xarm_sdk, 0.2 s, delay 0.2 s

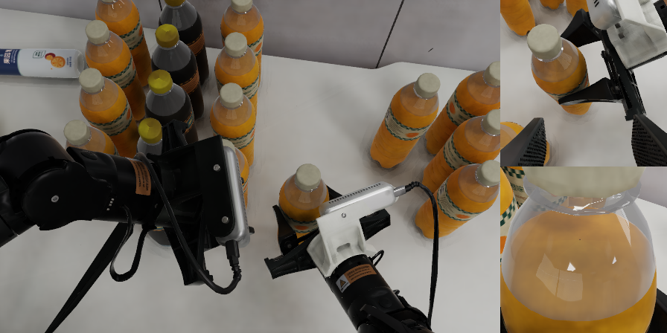R 301 -70 168, 74 48 -46, 55 -84 1, 65. L 245 10 305, 22 -63 -75, -94 -34 0, 51. Camera 80 -32 865, 35 6 -93, 15 -99 0
right.set_servo_cartesian([301.5, -69.6, 168.4, 178.9, -62.4, 34.0])
right.set_gripper_position(550)
left.set_servo_cartesian([245.0, 9.6, 305.3, 179.6, -41.6, -70.1])
left.set_gripper_position(432)

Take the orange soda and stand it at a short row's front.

right.set_servo_cartesian([219.8, -39.4, 195.5, 179.8, -68.0, 55.0])
right.set_gripper_position(428)
left.set_servo_cartesian([209.5, -2.9, 305.7, 179.6, -41.6, -79.3])
left.set_gripper_position(439)
